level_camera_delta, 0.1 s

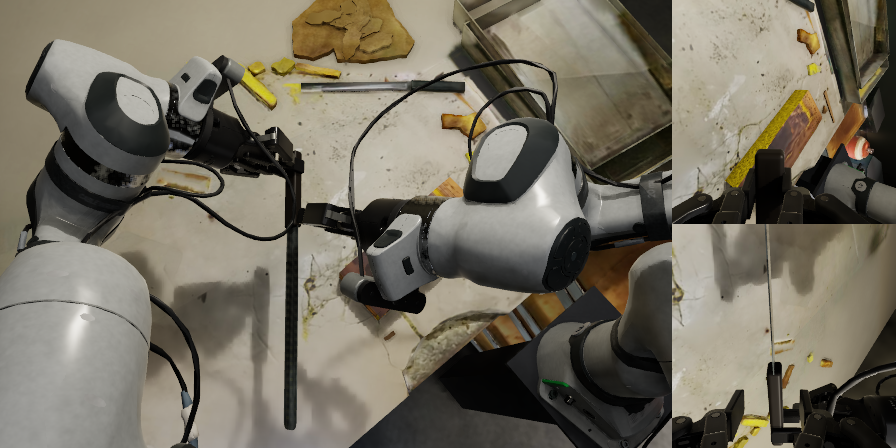R -26 670 221, -68 67 31, -70 -71 1, 50. L -69 704 316, 70 71 0, 71 -70 1, 25. Camera 943, 0 95 31, 100 0 0

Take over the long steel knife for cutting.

R483516506500499499500 L500500500500500500475
